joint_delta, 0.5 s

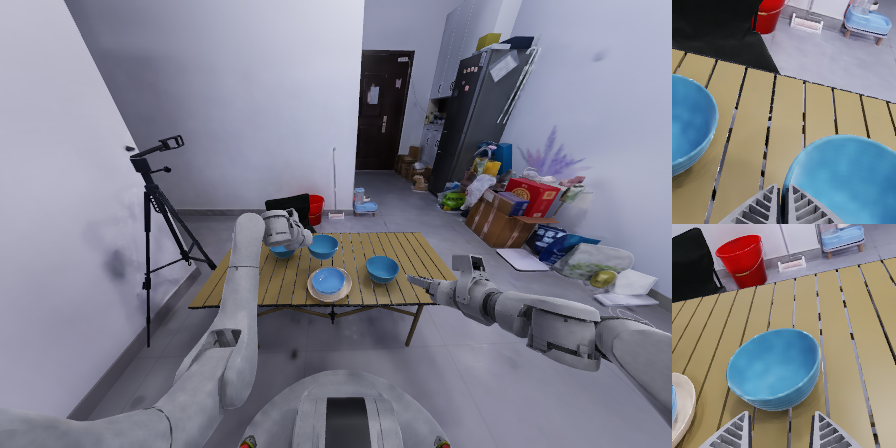R joints -81 -36 27 -148 88 -55 -35, 471 -236 171, 80 22 -55, 9 -96 -26, 38. L joints 26 -2 -2 -106 -59 77 54, 696 151 151, 73 -8 -67, 10 -97 23, 3. Base. Camera 38 25 629, 86 0 -50, 0 -100 0

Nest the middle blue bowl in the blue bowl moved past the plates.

R500500500500500500500501 L463521622550491503384497 B500500500
